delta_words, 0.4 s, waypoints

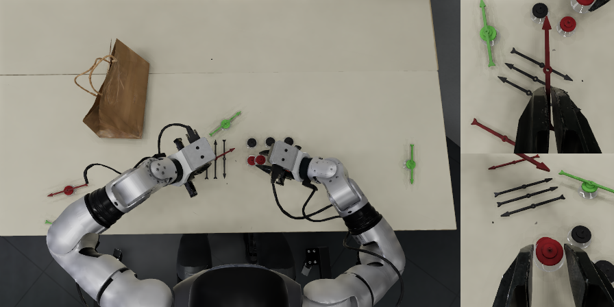R 71 813 131, -78 58 24, 32 2 95, 23. L -54 783 120, 54 80 27, 47 -2 -88, 3. Camera 860, 0 98 18, 100 0 0

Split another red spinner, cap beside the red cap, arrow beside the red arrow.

R right 19 up 1 near 2 cw 28 close 23 L left 29 down 16 near 5 tipaway 2 ccw 36 tipright 1 close 3
